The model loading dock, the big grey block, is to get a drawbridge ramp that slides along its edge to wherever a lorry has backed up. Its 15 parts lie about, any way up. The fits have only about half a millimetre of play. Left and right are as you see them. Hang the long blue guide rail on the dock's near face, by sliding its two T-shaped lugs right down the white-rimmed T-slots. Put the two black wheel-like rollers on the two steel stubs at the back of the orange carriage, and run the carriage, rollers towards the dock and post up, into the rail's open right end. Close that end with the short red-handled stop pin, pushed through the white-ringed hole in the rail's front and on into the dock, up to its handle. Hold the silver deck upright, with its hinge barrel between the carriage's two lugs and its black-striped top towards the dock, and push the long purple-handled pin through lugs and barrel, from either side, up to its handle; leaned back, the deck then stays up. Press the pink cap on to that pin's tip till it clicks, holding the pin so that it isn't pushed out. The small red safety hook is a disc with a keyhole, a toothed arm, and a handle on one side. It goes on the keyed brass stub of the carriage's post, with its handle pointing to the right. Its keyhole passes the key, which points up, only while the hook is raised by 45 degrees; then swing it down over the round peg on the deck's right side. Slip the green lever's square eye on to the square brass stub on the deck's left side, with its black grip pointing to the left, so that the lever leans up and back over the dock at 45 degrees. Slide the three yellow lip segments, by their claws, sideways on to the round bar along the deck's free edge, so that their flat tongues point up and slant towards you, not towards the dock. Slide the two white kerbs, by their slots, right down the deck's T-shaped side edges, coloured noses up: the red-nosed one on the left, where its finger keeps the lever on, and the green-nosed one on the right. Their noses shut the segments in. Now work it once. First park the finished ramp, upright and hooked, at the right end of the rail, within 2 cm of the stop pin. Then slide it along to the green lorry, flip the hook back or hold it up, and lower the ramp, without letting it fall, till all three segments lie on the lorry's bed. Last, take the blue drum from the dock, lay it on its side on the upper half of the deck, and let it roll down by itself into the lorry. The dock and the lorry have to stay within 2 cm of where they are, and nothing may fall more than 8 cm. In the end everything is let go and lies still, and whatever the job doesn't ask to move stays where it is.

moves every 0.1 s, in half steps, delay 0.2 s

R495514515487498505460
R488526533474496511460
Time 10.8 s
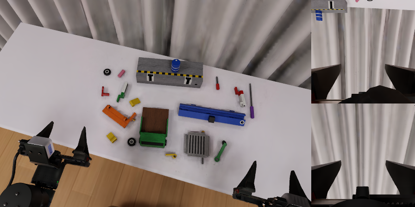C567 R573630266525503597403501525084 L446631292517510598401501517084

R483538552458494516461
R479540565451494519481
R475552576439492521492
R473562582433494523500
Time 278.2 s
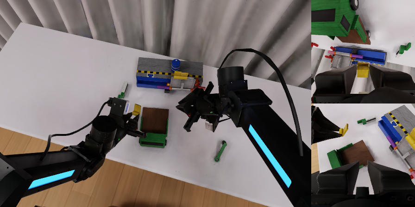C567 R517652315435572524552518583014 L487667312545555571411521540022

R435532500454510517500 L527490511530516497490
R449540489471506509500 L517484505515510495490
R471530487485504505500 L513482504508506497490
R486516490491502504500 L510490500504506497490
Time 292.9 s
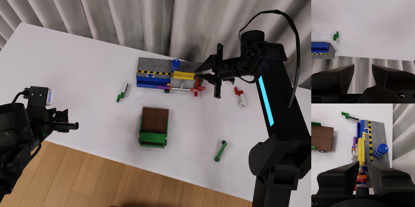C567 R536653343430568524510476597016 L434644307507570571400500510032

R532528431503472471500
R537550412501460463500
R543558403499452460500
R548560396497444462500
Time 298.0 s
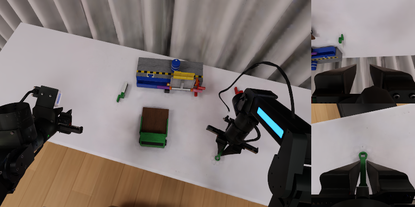C567 R558685282476588459411497546009 L439644307513570570404491526024

R437472544549456544491 L574500507521574535500
R434470549553452545491 L576502506523574534500
R434470549557450544491 L576500506527574534500
R434468549559450544491 L576498504528574531500
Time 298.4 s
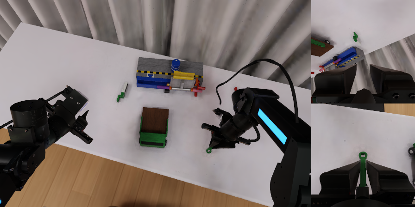C567 R549680288463589473408468522009 L452644308529567568427469561024

R434468549561448542491 L576496506530572531500
R432466549563448541491 L576496506532572531500
R431466547566450539491 L576498504536572528500
R433464547568450536491 L578498504538572528500
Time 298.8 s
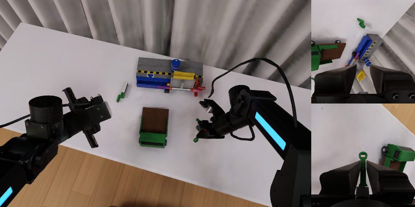C567 R538676296446584489419445481009 L465645309545564562468446578024

R434462549570450536491 L578498502539570525500
R433462547569452534491 L578498502541570525500
R435464545569454534491 L575500500543570523500
R436466540569454532491 L575500500544570520500
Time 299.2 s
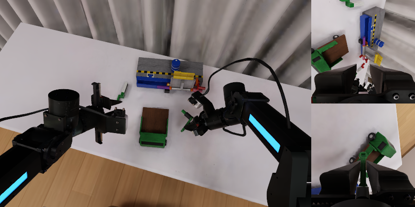C567 R527672303431572501442446439009 L479645311560560554512427568024

R444468537564458529491 L575500500546568518500
R448466536560464528491 L575500498546566516500
R456470528549472523491 L569502497543558512500
R464474523542476519491 L562506497538552509500
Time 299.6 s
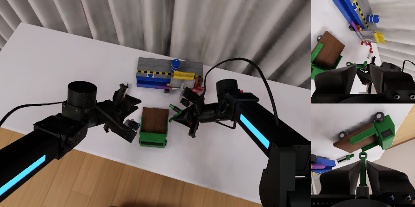C567 R517668310419558507469467411009 L492645312572555542544417534024

R476478515527486511491 L553516502523534506500
R487484506514492508491 L548524507511518502500
R492486501505496505491 L529518503502506500500
R494486501503496506491 L512510500
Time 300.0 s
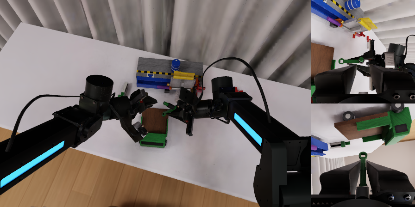C567 R512666313414550508482484403009 L503646313579551532553416503024

R494488501503496506491 L502506498
R494488501503496506491 L499508496
R496492499 L499508496
R498496500 L499510496
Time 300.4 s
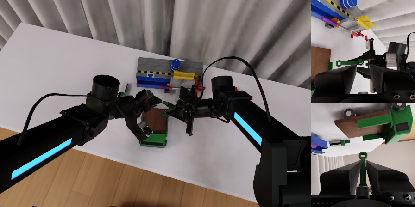C567 R512665313413548508483485403009 L506647314580550532553415501024

L499508496
L499506496
L499504496
L499504496
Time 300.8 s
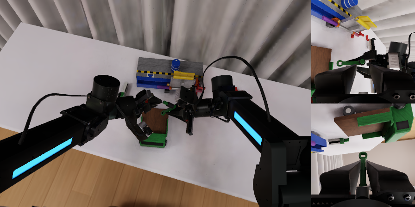C567 R511664313412547507484486402009 L506647314580551532553415501024

hold
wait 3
L511506504498502500500
L518510507
L518506507498504500500
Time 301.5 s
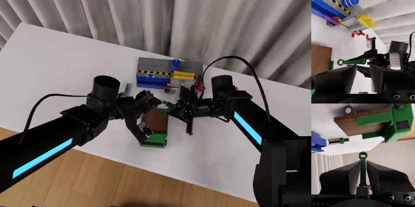C567 R511664313412547507484486402010 L506648314580551531553415502024

L516502509
L514502510
L513504506
L512500508
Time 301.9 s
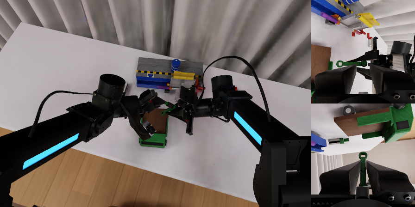C567 R511664313412547507484486402010 L508650314580552529554416503024

L512498508
L510500508
L510500510
L506498509504498499476
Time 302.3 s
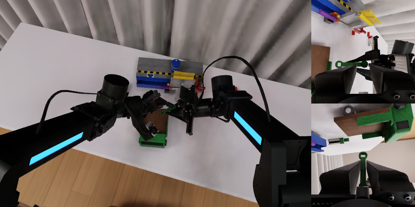C567 R511664313412547507484486402010 L510652315581552527554416503024

L503496508504498499476
L501496506502498500489
L499498506502496502492
L499498506502496502492
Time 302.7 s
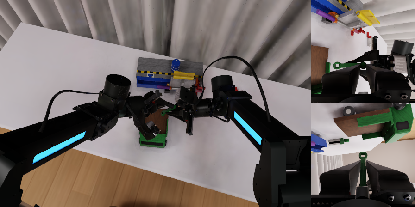C567 R511665313412547507484486402010 L511652315581552528553415503009

L499498508502496502492
L499498506
L499498506
L499498506
L499498504
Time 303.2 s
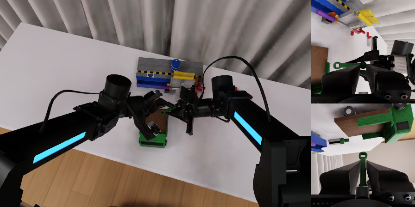C567 R512665314412547507484486402009 L512652315581552528553415503009

L499498504
L499498504
L497500505
L497500505
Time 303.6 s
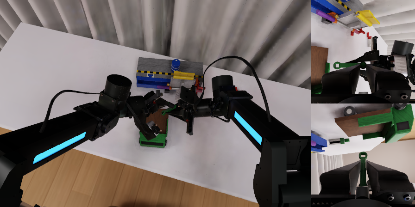C567 R512665314412547508484486402009 L512652315581552528553416503009

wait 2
R500498498500502500514
R500498498500502500511
R500500498500500500509
L505498493
L503498493
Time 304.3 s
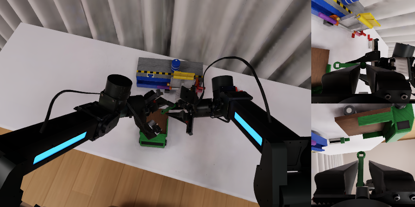C567 R512664314412547508484486402019 L511652316579553530554416503009

L503498493
R510496500 L503498493
R518490499 L503498493
R522488498 L503500495
R518492501
R516494501
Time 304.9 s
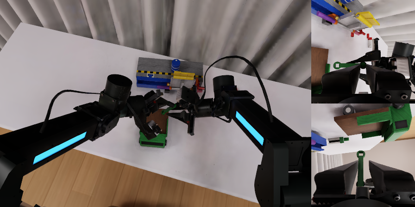C567 R513663313412547507484486402019 L512651316580552529554416503009

R516494501
R518492501
R519492503
R518492501
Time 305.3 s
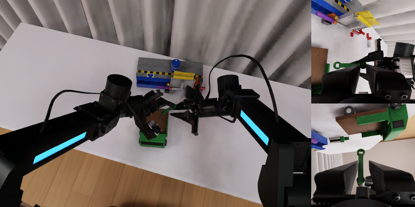C567 R515662313412547507484486402019 L512651315580552529554416502009

R513496502
R509498502
R505500503
R505500503
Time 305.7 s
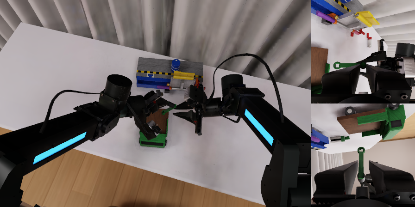C567 R517661313412546507484486402019 L512651315580552529554416502009

R505500503
R505500503
R504502501
R504502501
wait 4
R514494497 L498480509495498497492
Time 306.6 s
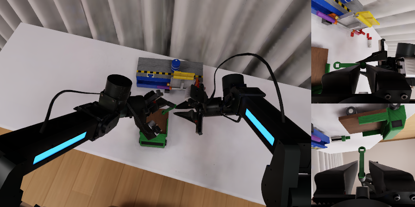C567 R518661313412547508484486402019 L512651315580552529554416502009

R526488495500502498500 L495462517491496496492
R545484488506506489500 L494438532482494489492
R553484478513508481500 L493428538473492487492
R571484465521514470500 L487440561458484479492
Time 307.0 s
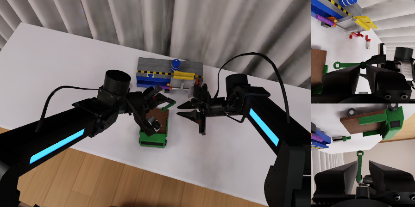C567 R521659312413548509483487402019 L511647318580552530552415506009

R584486460525520461500 L482460581445480476492
R596482458528524454500 L479500593436478473492
R602480457528528452500 L479524593434478472492
R605480454525530451500 L483552583438480471492
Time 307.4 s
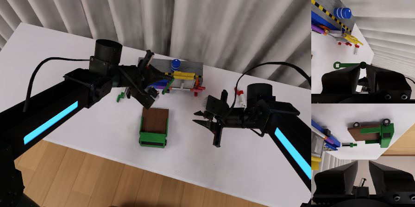C567 R535655305426562524472503404019 L509637333584548528539413531009

R606480456525532451500 L486564576444482472492
R605478454523534451500 L489578563455486478492
R607476454523538451500 L494582554464490480492
R605476454521540451500 L499578539473494485492
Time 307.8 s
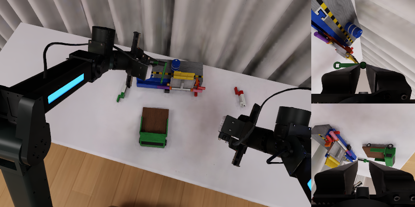C567 R554651295454576547460530413019 L504647351587543524519426564009

R604476456520540454500 L499572529479496488492
R592478461517536458500 L509556517488498490492
R585478464516534465500 L520544507493500493492
R568480473513528471500 L518522501
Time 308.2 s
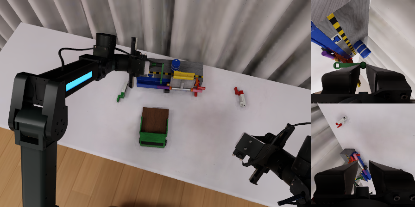C567 R573647285491577563453553429019 L502663358589540523510436576009

R555482480510524476500 L514506497
R531488490508514486500 L506498499
R516494499505506495500 L504500497
R505496503 L503502495
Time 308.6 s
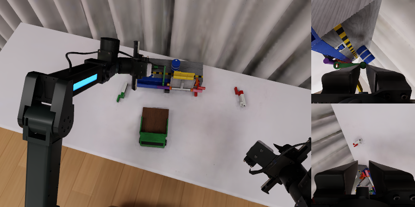C567 R584644280515572568453565441019 L504667359589539522508437577009

R501496504 L504502497
R499496504
R499496504
R499496504
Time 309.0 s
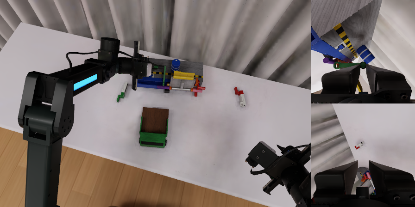C567 R586644279517571568453566442019 L505667359590539522508437578009

hold
hold
hold
L506500497502498500492
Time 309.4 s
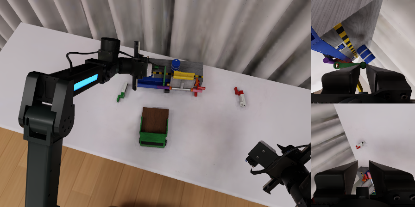C567 R586644280517571568453567442019 L505667358590539521508438578009

L509502496504498499492
L510502498
L503496504
L497498505
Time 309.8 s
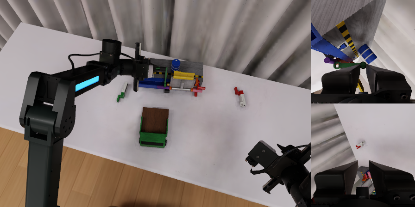C567 R585644280517571569453567443019 L506667357590538521508437577009

L496500503
L497498505
L497498505
L496498503
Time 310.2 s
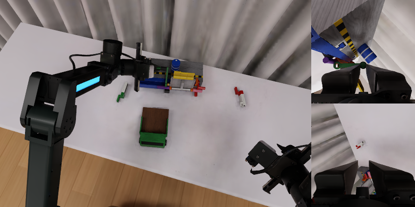C567 R585644280517571569453567443019 L507667357590538522508437577009

L498498502
hold
hold
L498496500502498498492
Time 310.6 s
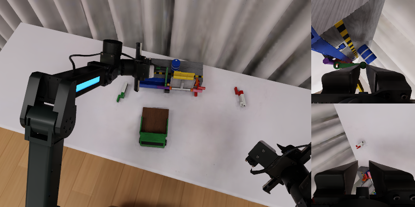C567 R585644280517571569453567443019 L507667358590538522508436577009

L498494500
L498496502
hold
hold
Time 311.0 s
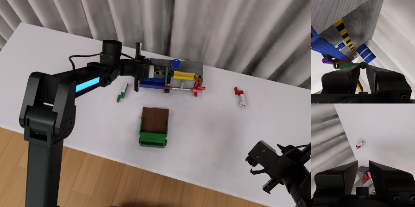C567 R585644280517571569453567443019 L507667358590537523507436576009

hold
L502500500
L506500499
L508502501
L510502498
L512502498
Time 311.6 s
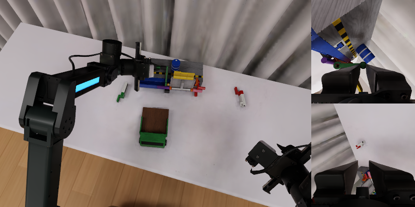C567 R585644280517571569453567443019 L507667358590537524506436576009

L512504498
L512504498
L514502497
L517502493500504498492
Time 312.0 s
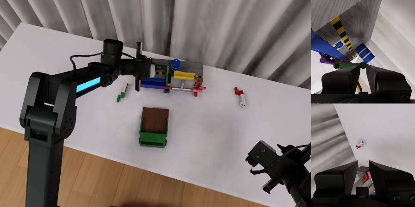C567 R585644280517571569453567443019 L507666358590537524506436576009

L521500490500506498492
L524500487500508498492
L526500485500508498492
L524502485500508498492
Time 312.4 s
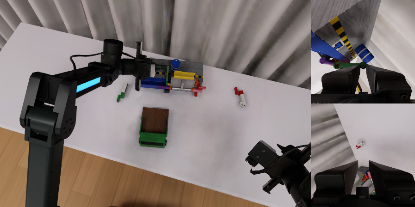C567 R585644280517571569453567443019 L507666359589537525506436576009

L524502485500508498492
L520504488500506498492
L515504491
L517504491
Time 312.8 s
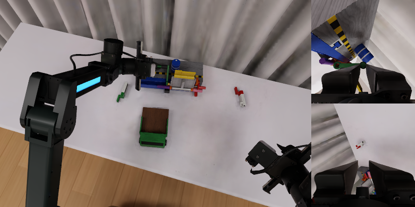C567 R585644280517571569453567443019 L508666359589537525506436576009

L517504491
L516504489
L516504489
L516504489
L514502489
L514502489
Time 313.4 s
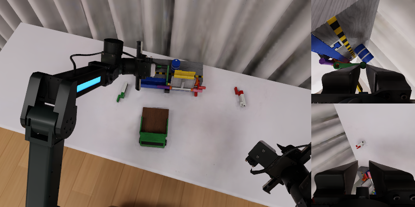C567 R585644280517571569453567443019 L508666359590537524506436576009

L514502489
L515502491
L515502491
L515500491
L515500491
L515500491
L519500490
L523500490
L527500491
L531500490
L530500488
L528502487
L528502487
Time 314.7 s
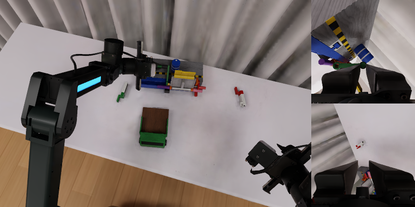C567 R585644280517571569453567443019 L508666359590537524506436576009

L528504487
L528504487
L528502487
L528502485
L528504485
L522502486
L518504487
L514504487
L510504486
L510504486
L510504488
L510502490
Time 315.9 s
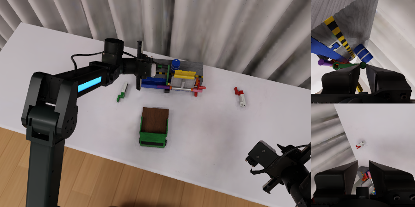C567 R585644280517571569453567443019 L508666359590537524506435576009

L510500490
L510500490
L510502490
L510500490
L510500490
L506502491
L501502492497502496492
L497502492
L491502496497502494492
